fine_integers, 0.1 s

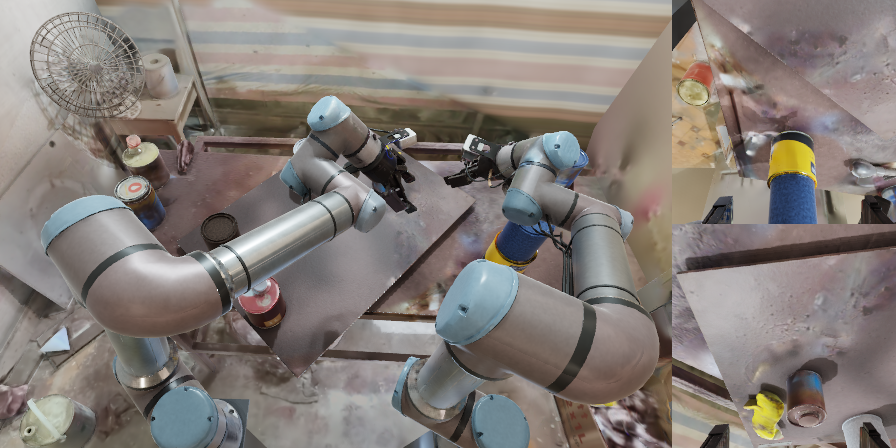R 606 -298 274, 50 39 -77, -63 78 -1, 87. L 476 -158 330, -5 -69 -72, 100 -7 0, 87. Camera -122 34 1061, 57 -1 -82, 2 -100 3
60629,-29850,27358,-8332,23314,2846,8747,47649,-15764,32958,18463,17219,-7443,8730

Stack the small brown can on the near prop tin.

61730,-28090,26289,-7738,23601,2593,8760,47575,-13890,32776,18381,17200,-7353,8760
